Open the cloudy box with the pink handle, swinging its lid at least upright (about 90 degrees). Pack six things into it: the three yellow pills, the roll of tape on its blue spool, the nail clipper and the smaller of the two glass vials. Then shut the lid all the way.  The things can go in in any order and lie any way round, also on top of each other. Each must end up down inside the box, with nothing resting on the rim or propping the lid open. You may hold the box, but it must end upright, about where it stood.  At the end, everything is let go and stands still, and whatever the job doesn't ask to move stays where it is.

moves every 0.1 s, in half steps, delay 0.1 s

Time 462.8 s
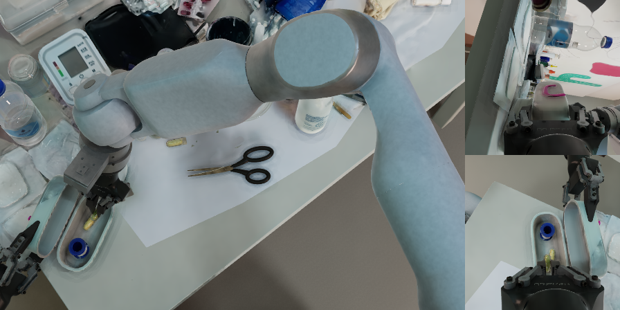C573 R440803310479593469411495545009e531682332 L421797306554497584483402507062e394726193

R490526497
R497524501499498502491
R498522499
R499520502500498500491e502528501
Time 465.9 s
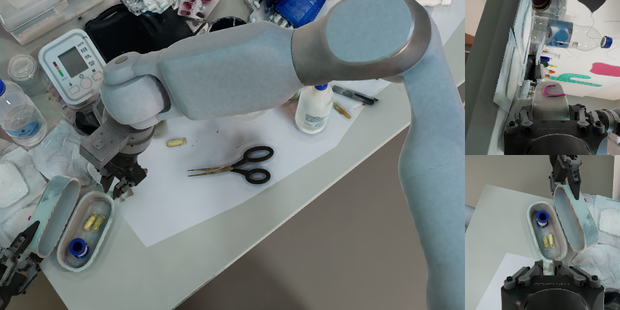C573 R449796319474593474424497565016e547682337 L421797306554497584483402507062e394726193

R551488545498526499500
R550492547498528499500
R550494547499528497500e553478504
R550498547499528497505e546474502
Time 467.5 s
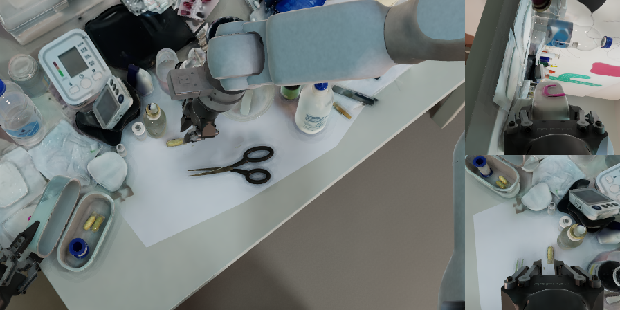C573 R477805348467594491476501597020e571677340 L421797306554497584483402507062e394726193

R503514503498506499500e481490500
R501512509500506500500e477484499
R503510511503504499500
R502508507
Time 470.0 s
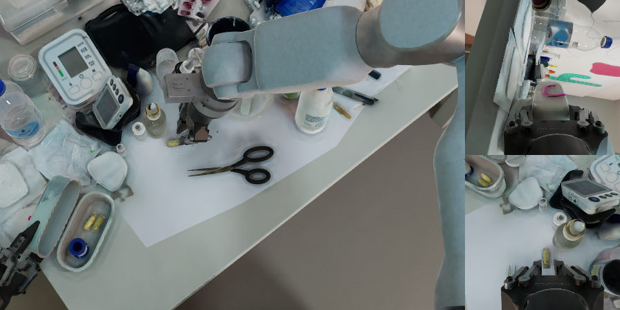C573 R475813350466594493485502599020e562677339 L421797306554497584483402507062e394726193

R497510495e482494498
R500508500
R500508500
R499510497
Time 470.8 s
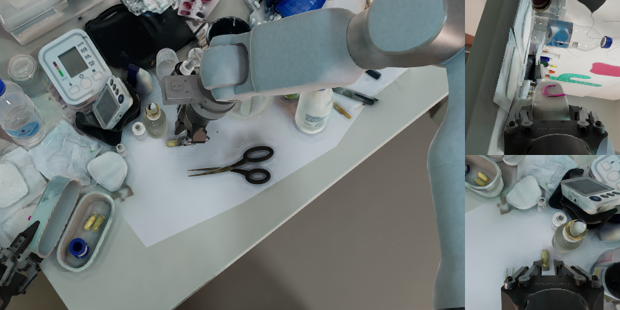C573 R474815350466594493485502599020e559678339 L421797306554497584483402507062e394726193

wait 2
R501504498
R500508500
R501506498500500500479
R501506496500500500479
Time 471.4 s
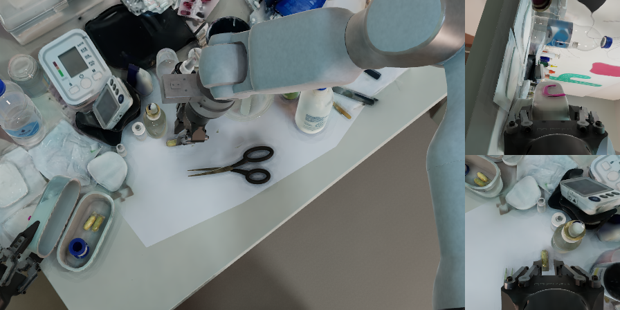C573 R473815351466594493485502599011e559678339 L421797306554497584483402507062e394726193

R502506494500500500489
R502504494500500500492
R502504494500500500492
R502504494500500500492
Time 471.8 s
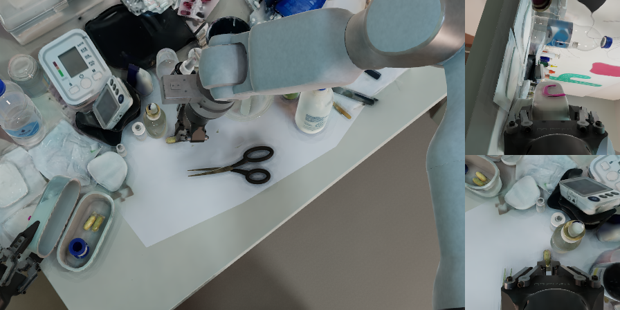C573 R473815351466594494485501599009e559678339 L421797306554497584483402507062e394726193

R506494495
R512482495
R516462501
R520448504
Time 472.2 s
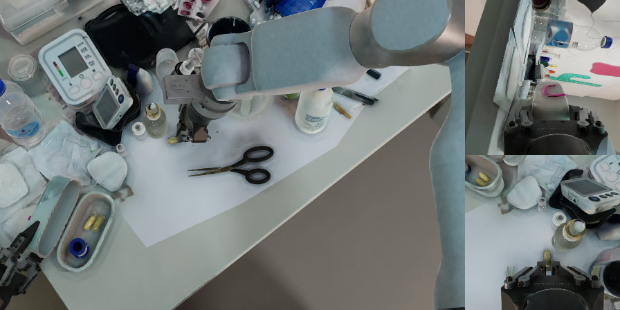C573 R475813350466594494485501599009e560676339 L421797306554497584483402507062e394726193

R512466502
R505490497
R502502494
hold
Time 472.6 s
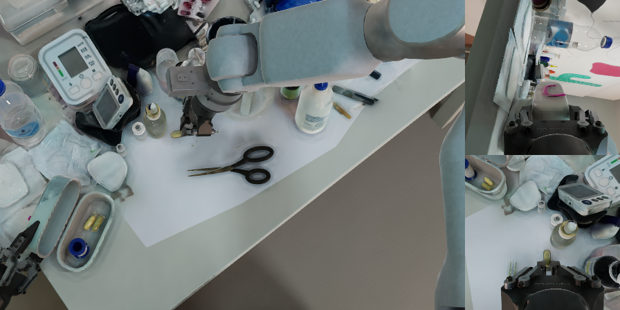C573 R476807351466594494485501599009e564671339 L421797306554497584483402507062e394726193

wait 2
R506480495499496502492
R511456493499490502492
R482440471500478506492
R452438445501470509492
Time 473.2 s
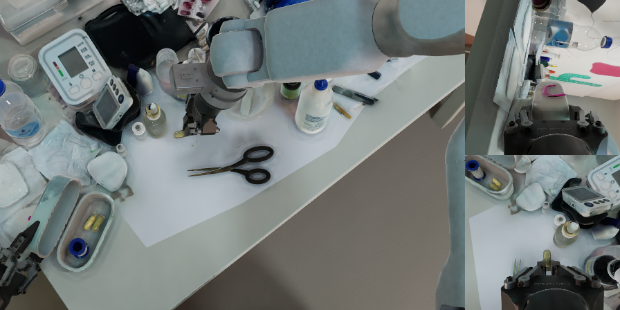C573 R477800348465593491477501597009e564667338 L421797306554497584483402507062e394726193

R443458436501470509492
R443476442502474507492
R448486446501476504492
R444490445500476506491
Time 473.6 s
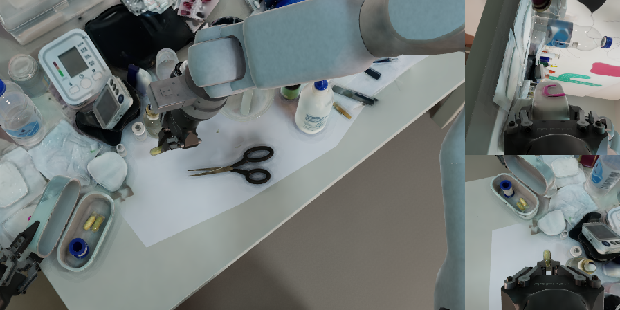C573 R467795337464592485461499592009e560664337 L421797306554497584483402507062e394726193

R444494451502478507492e470518501
R446500452502478507492e472526502
R443502449500478506492
R443504449500476506492
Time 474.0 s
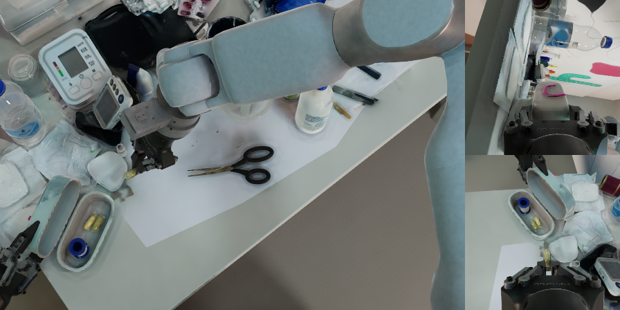C573 R456794327463591480446496584009e554667337 L421797306554497584483402507062e394726193

R444506451500476506492
R446512452500478506492e468544501
R443518453502478507492e471554499
R445520449500480506492
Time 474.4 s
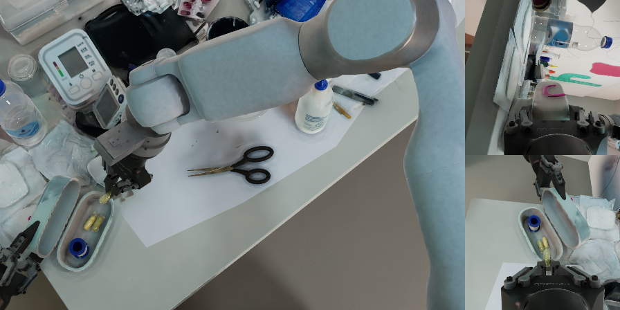C573 R446796317463589474433493574009e545672336 L421797306554497584483402507062e394726193

R456530459500480506492
R469538473501482504492
R479540485501486503492e482552497
R483532488501488504492e492550498
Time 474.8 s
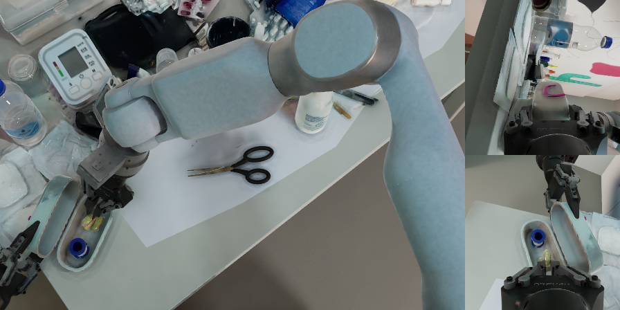C573 R438803310464588470423490564009e538680334 L421797306554497584483402507062e394726193

R485522487499492504492
R491518495
R493518496
R498518499
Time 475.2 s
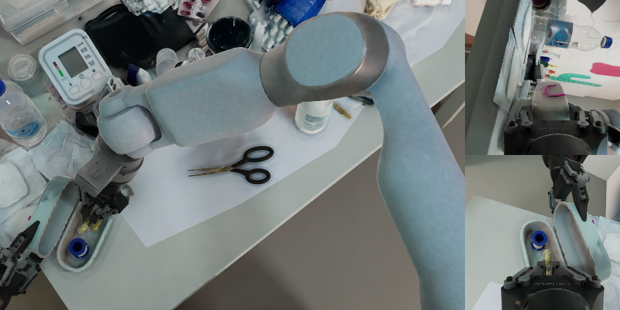C573 R436807308464588468421489560009e536687334 L421797306554497584483402507062e394726193

R498516499e504524501
R498514499e504526501
R496514499
R497510501
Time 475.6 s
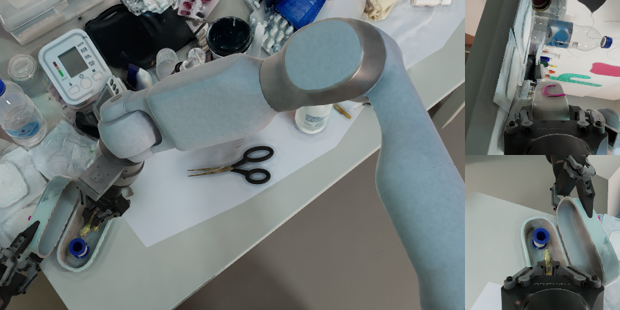C573 R436811308464588468420489560009e536690334 L421797306554497584483402507062e394726193

R498506499
R497502497
hold
hold
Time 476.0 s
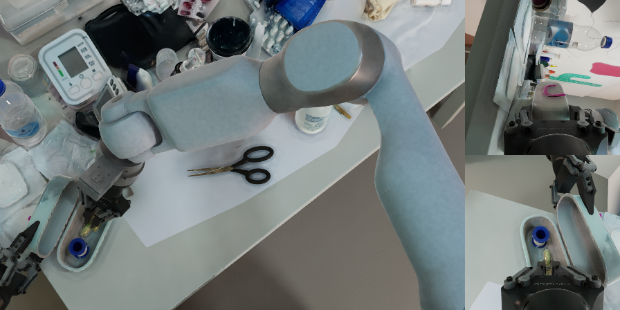C573 R436812308464588468421489560009e536691333 L421797306554497584483402507062e394726193

hold
R498500499500500500514
R498500499500500500508
R498498499500500500505
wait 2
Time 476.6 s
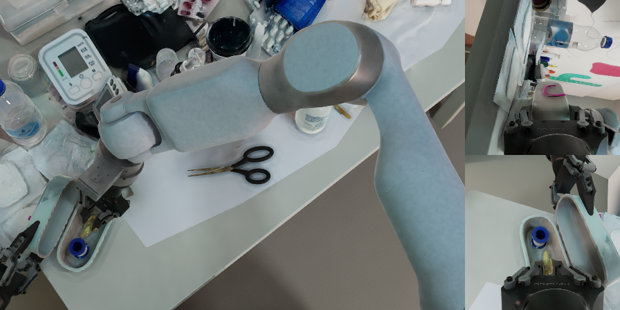C573 R436812308464588468421489560016e536691333 L421797306554497584483402507062e394726193

hold
R499474502499498502500
R499450504
R503434516514488502500
R512434523524478503500
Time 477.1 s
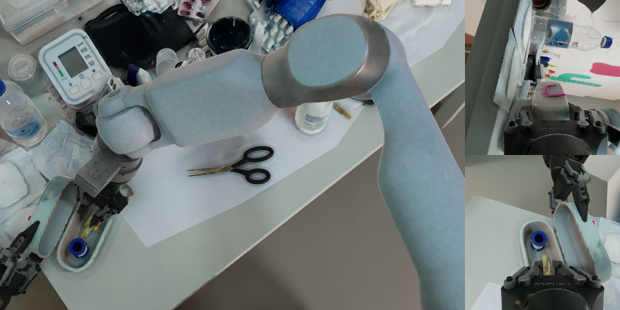C573 R436804309464588470418486556016e538686334 L421797306554497584483402507062e394726193

R523444534527474502500e521444507
R534458546527474502500e531458508
R536466553527476502504
R536470553527476502500
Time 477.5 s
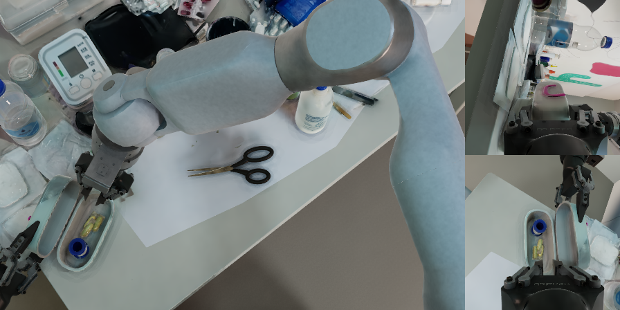C573 R440795317467592480411476538017e541676335 L421797306554497584483402507062e394726193

R538480558527476502506e534474506
R540486561527474502500e539484508
R536494558525476501505
R533500556525478501500
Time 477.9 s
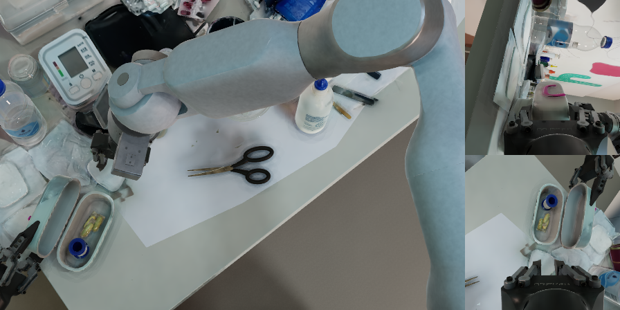C573 R447792329468594493406469514023e547670336 L421797306554497584483402507062e394726193

R525504535515486500500
R518512529511488499500e518516508
R513518533515486500500e518524508
R512520529512488502500
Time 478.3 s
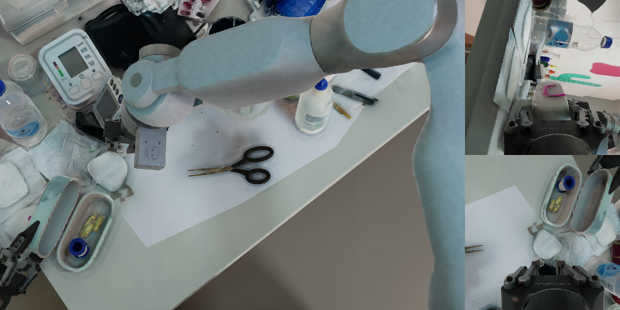C573 R452793339468595503405468497025e550669336 L421797306554497584483402507062e394726193

R510514522508490500500
R508518515506494500500
R501518511506496500500e505526506
R501518504e506530506
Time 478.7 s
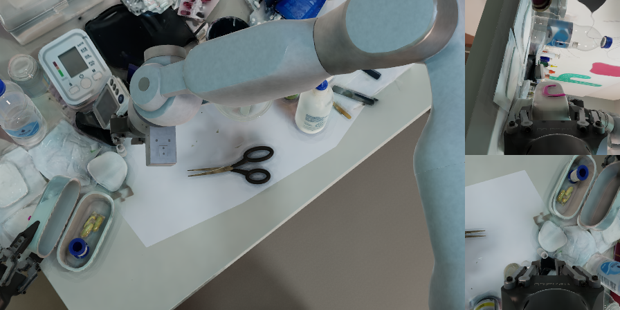C573 R452796342467594506406468490025e550671337 L421797306554497584483402507062e394726193

R497514503502498501500
R498514508
R498516506504498501500
R499516504504496499500
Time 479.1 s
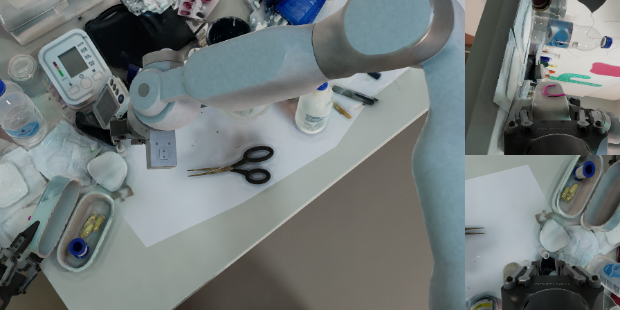C573 R451799343466594508406467487025e550675338 L421797306554497584483402507062e394726193

R501510503e503516503
R499504502e508514502
hold
hold
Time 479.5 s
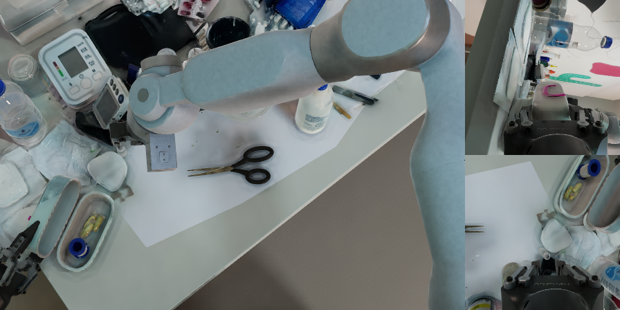C573 R451800343467594509406468485025e550677338 L421797306554497584483402507062e394726193

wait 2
R499512504
R494524505499502502500
R489532503
R489538501
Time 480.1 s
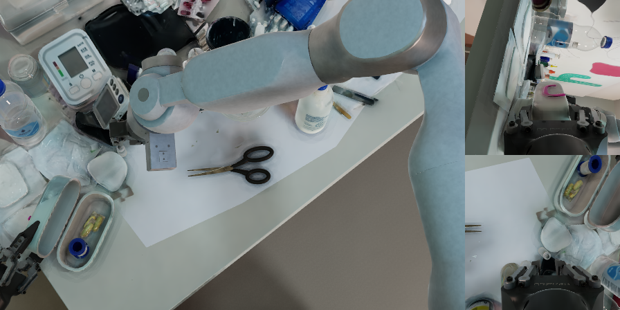C573 R450804344466594508407467486025e549680338 L421797306554497584483402507062e394726193

R491528501
R494520500
R496510501500500500474
R498504499501500498474
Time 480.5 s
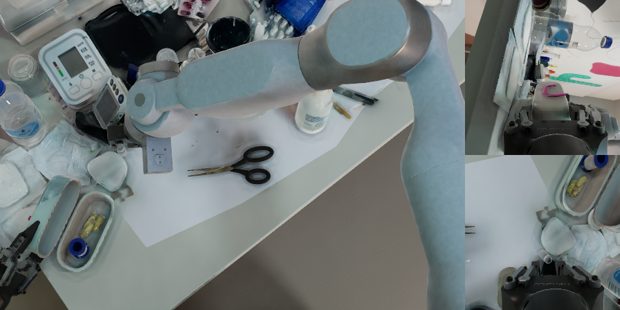C573 R449808344466594509406467487015e547683337 L421797306554497584483402507062e394726193

R500502500501500498485
R501502498500500500486e504506501
R503502499500500500486
R503502499500500500486
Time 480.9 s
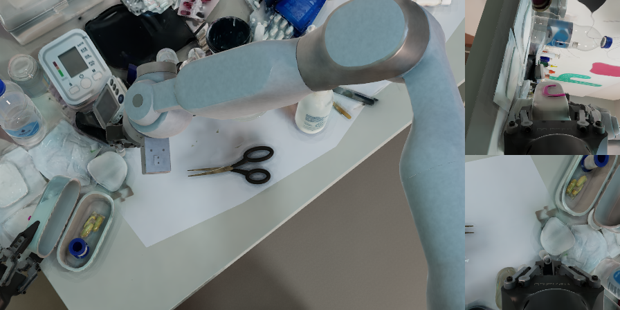C573 R448808345466594509406467486014e547683337 L421797306554497584483402507062e394726193

R508490496
R512476495
R515452498
R520436498
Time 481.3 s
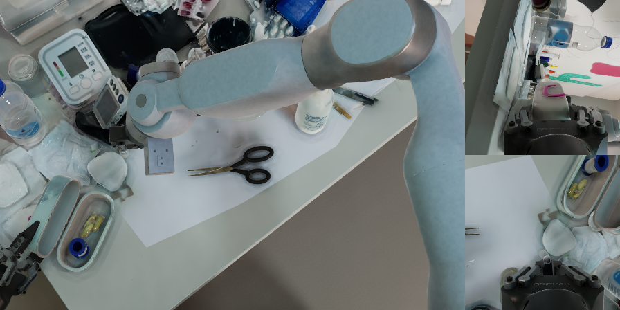C573 R451804343467594509406468486014e549681338 L421797306554497584483402507062e394726193

R509456499
R500484500
hold
hold
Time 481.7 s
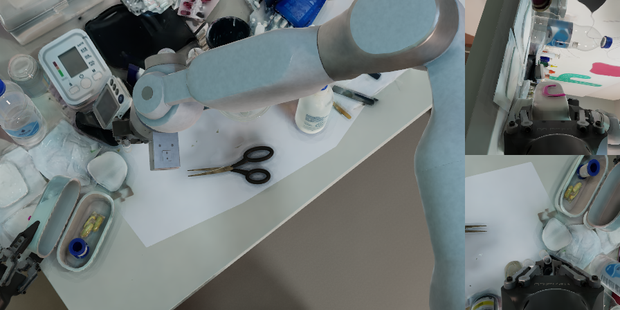C573 R452799343466594509406468486014e553676338 L421797306554497584483402507062e394726193

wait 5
R506478494500494500490
R512456487497488501490
R501446469497480503490
R492452453495474503490
R482468436493470502490
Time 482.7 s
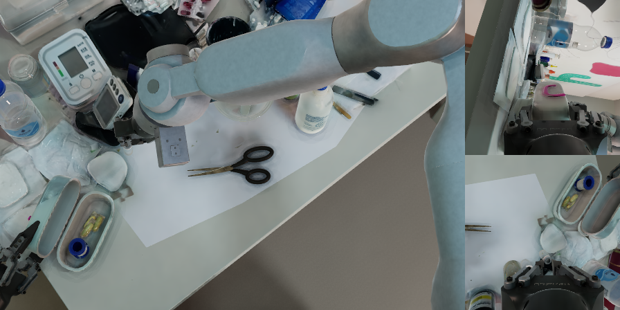C573 R453790337465594501409466474014e556672338 L421797306554497584483402507062e394726193

R477478438495472503490e496502501
R473488433495472503490e487514500
R470496430495472503490
R467506431495472503490
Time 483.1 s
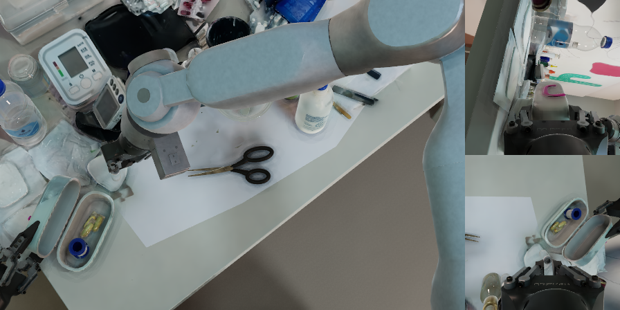C573 R449787324464593491417464458014e553672338 L421797306554497584483402507062e394726193

R466510435493472502490
R469518440493472502490
R468524442495472503490e466540496
R475536452495474503490e468548496
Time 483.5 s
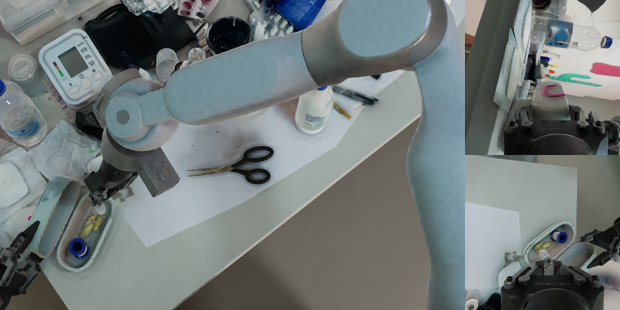C573 R442791311466592480428461442014e546676337 L421797306554497584483402507062e394726193

R480540464495480503490
R486536479496486501490
R493534487498490499490
R496532499
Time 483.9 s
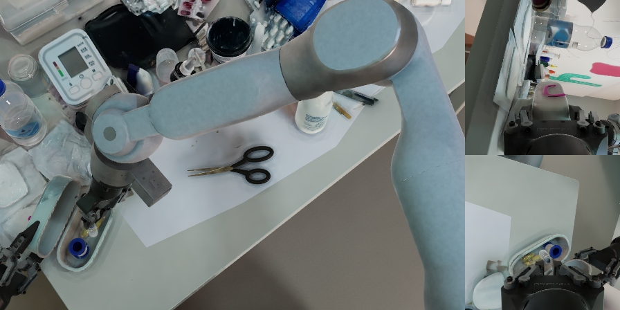C573 R439798305467591473436458435014e542683336 L421797306554497584483402507062e394726193

R499526497498498499490
R499522497
R500518500500498500490
R501516498
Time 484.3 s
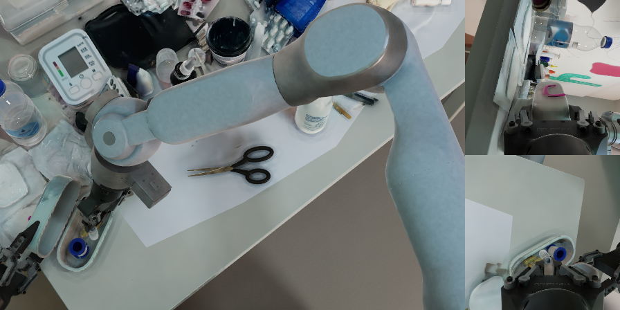C573 R439802305468590472437457435014e540687335 L421797306554497584483402507062e394726193

R501516498500496500490
R498518499
R498514499e485498495
R501508498e489492496
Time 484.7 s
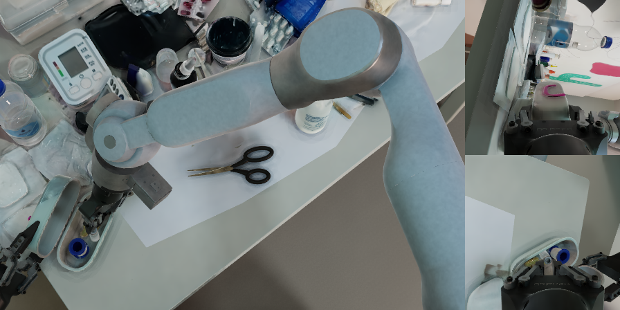C573 R439805304468590471438457434014e539688335 L421797306554497584483402507062e394726193

hold
hold
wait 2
R497500501500500500514
R499500502500500500509
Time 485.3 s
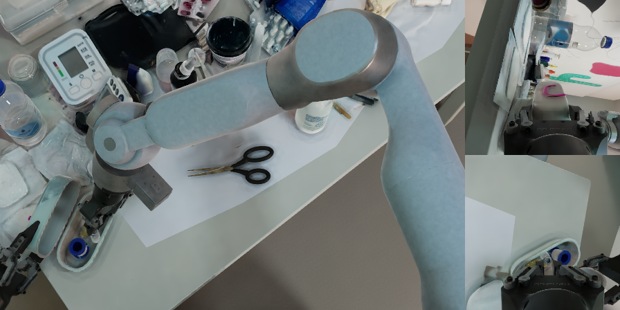C573 R439806304468590472438457434015e538687335 L421797306554497584483402507062e394726193

R500500500500500500507
hold
hold
hold
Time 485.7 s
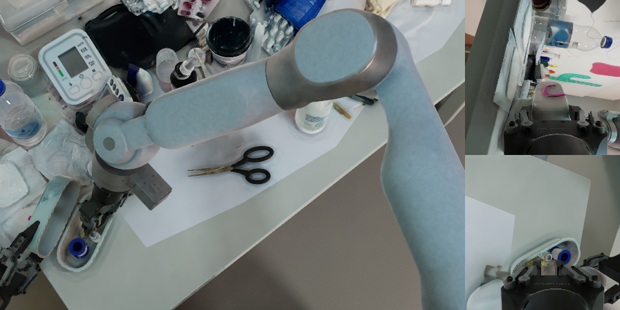C573 R439806304468590472438457434022e538687335 L421797306554497584483402507062e394726193

R501476503
R501452503499500497500
R522430517495514496500
R544424528492526493500
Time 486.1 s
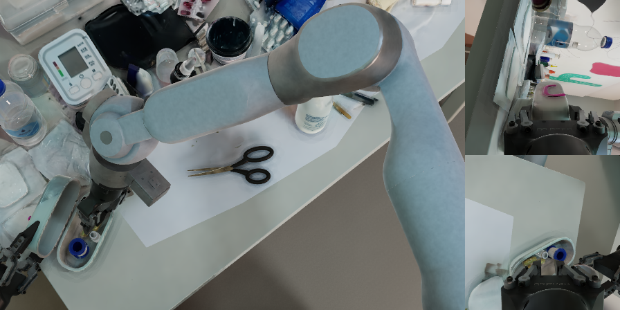C573 R440799305469591471436458436022e540683335 L421797306554497584483402507062e394726193

R561446534494526494500
R561464527495522496500
R565478520494522494500
R567482521494522494500
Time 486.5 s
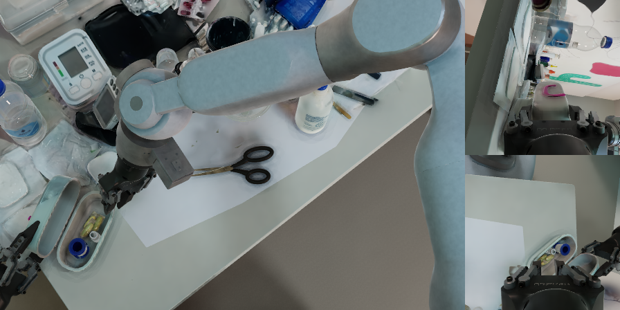C573 R453789312468590472422458453022e556674338 L421797306554497584483402507062e394726193

R567482519493522496500
R569484520493522496500
R570486518494520494500
R570486518494520494500
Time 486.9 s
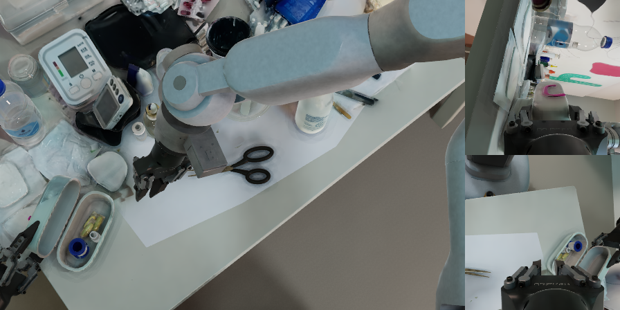C573 R465786315467590473415459467022e568671339 L421797306554497584483402507062e394726193

R568486517494522494500
R568486517494522494500
R571486516493522496500
R568486517493522496500
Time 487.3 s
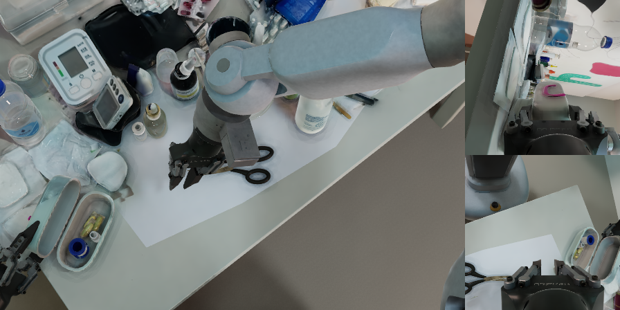C573 R479783319466590474410461483022e582668337 L421797306554497584483402507062e394726193

R570486518494522494500
R567486519494522494500
R567488519493522496500
R567488519493522496500
